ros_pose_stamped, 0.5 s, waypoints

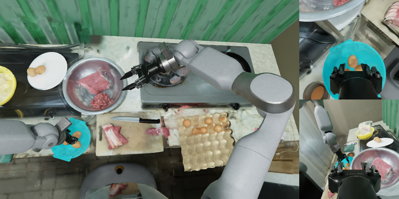R 482 -6 378, -25 84 -48, 94 11 -31, 59. L 319 243 74, 16 -16 -97, -70 -71 0, 55. Camera 147 20 1137, 32 -17 -93, -6 -99 16
right_pose: {position: {x: 0.4820, y: -0.0061, z: 0.3779}, orientation: {x: -0.629, y: -0.586, z: -0.226, w: 0.458}}
right_gripper: {position: 0.0587}
left_pose: {position: {x: 0.3187, y: 0.2426, z: 0.0737}, orientation: {x: 0.919, y: -0.377, z: 0.105, w: 0.043}}
left_gripper: {position: 0.0547}

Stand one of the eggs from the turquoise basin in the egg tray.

right_pose: {position: {x: 0.4820, y: -0.0059, z: 0.3779}, orientation: {x: -0.629, y: -0.586, z: -0.225, w: 0.459}}
right_gripper: {position: 0.0582}
left_pose: {position: {x: 0.3255, y: 0.2378, z: 0.0252}, orientation: {x: 0.921, y: -0.371, z: 0.112, w: 0.045}}
left_gripper: {position: 0.0544}
